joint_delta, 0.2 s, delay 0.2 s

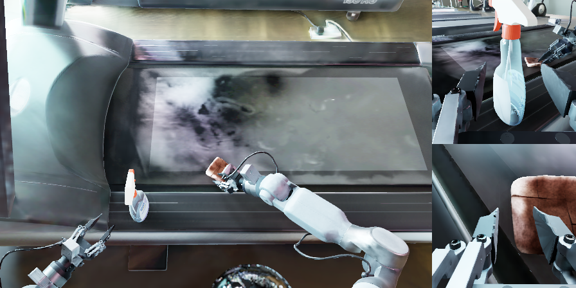R joints -6 54 -47 84 54 -29 -9, 582 23 29, 42 61 -67, 82 -57 0, 33. L joints 108 -44 -62 -98 -56 -19 53, 368 378 188, 80 -60 -6, -60 -80 0, 54. Camera 50 56 1280, 48 -2 -88, -1 -100 2

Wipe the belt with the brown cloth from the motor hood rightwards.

R509508472483512527508467 L500500500500500500500501
